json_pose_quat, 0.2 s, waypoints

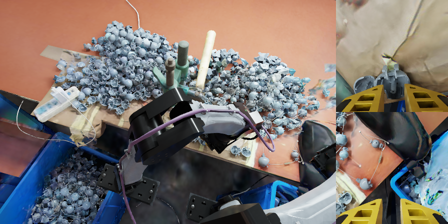R 180 -358 208, 29 -29 -91, -71 -71 0, 13. L 233 -62 34, 12 25 -96, -48 -83 -27, 16. Camera -35 1 702, 44 14 -88, 31 -95 0
{"right": {"position": [0.180, -0.358, 0.208], "rotation": [0.079, 0.904, -0.374, 0.192], "gripper": 0.013}, "left": {"position": [0.233, -0.062, 0.034], "rotation": [0.135, -0.957, 0.255, -0.025], "gripper": 0.016}}

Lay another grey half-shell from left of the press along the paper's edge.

{"right": {"position": [0.180, -0.357, 0.208], "rotation": [0.075, 0.904, -0.376, 0.189]}, "left": {"position": [0.218, -0.052, 0.066], "rotation": [0.134, -0.957, 0.257, -0.030], "gripper": 0.017}}
